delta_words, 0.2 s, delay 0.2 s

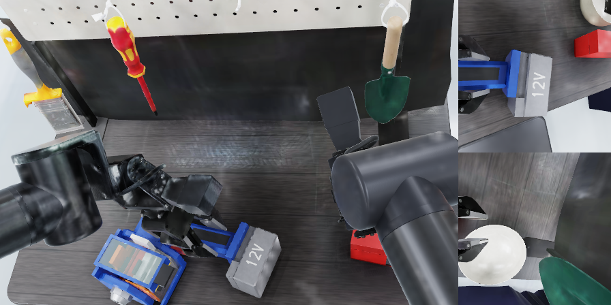R 68 757 380, 15 88 46, 97 -21 9, 27. L -185 799 333, 43 89 -14, -31 0 -95, 38. Camera 856, -16 84 52, 98 19 0

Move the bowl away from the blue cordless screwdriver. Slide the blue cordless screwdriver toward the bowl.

R right 0 open 1 L right 5 down 6 near 7 cw 2 close 38
